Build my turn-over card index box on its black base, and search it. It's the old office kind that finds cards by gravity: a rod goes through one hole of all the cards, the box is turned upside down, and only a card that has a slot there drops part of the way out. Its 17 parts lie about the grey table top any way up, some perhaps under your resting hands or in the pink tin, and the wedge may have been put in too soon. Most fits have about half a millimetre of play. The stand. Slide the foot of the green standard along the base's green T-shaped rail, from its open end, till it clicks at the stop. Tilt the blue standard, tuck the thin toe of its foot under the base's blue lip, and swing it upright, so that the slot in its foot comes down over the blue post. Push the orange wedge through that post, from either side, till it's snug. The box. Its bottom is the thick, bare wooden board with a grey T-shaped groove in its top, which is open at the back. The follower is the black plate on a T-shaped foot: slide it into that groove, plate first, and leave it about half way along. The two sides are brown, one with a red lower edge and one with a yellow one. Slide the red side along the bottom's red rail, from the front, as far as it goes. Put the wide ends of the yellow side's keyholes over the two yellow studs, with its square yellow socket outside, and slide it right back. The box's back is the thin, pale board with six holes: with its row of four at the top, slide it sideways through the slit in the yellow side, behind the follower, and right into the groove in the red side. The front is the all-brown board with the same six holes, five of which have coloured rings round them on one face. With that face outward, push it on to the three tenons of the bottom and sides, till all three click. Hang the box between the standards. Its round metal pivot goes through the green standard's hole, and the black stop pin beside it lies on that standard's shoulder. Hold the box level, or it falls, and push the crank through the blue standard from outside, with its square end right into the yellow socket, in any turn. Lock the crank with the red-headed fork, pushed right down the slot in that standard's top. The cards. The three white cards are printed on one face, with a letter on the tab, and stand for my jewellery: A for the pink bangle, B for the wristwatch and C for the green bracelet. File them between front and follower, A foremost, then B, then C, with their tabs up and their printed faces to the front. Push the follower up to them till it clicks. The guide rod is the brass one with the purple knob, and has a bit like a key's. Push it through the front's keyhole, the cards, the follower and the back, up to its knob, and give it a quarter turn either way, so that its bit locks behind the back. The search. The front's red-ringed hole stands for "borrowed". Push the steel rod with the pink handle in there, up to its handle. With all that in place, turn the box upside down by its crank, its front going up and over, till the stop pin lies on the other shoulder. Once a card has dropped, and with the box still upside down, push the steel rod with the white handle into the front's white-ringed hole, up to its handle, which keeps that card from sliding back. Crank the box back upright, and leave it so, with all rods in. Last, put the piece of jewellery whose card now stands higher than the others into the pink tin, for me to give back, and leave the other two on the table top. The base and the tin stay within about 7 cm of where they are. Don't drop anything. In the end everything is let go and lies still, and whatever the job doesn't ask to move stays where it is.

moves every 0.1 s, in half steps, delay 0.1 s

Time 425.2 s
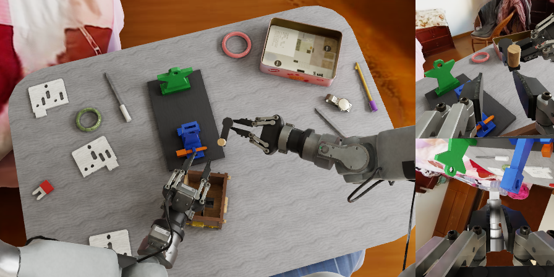C571 R509767351411528536472531409015e626670310 L496756329535527590592507462032e399680264

R480494498496506509490 L507502518e502510500
R484498499497506508490e509532494 L505502517e500510498
R486498500499504508490e512534490 L501502516500498498500
R488498498497504508490 L503502515
R487498502497504508490 L504504513
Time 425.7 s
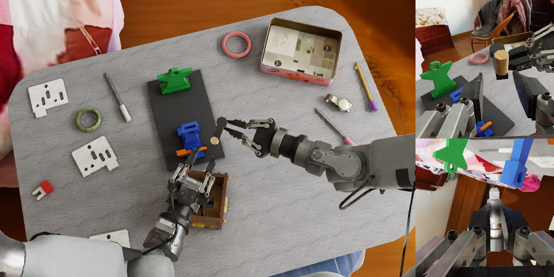C571 R505767351411522541465526410015e628678309 L498756332535527590593506463032e400682266

R488496500499504506490 L504502513
R494498501e503514496 L503500509
R494498497e507510495 L501498504
R498496500
hold
